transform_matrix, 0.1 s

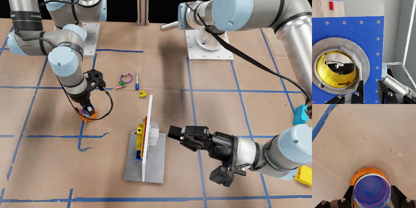R 447 -224 50, -1 0 -100, 81 58 -1, 55. L 642 92 284, -31 -95 -1, -2 -1 100, 23. Camera 850 11 814, -49 6 -87, 2 100 6
right matrix: -0.583 0.813 -0.006 0.447 0.813 0.583 -0.002 -0.224 0.002 -0.006 -1.000 0.050; gripper: 0.055
left matrix: 0.952 -0.018 -0.306 0.642 -0.306 -0.009 -0.952 0.092 0.015 1.000 -0.014 0.284; gripper: 0.023

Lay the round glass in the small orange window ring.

right matrix: -0.569 0.822 -0.005 0.450 0.822 0.569 -0.001 -0.234 0.003 -0.005 -1.000 0.052; gripper: 0.015
left matrix: 0.951 -0.018 -0.307 0.642 -0.307 -0.009 -0.952 0.092 0.015 1.000 -0.014 0.284; gripper: 0.022
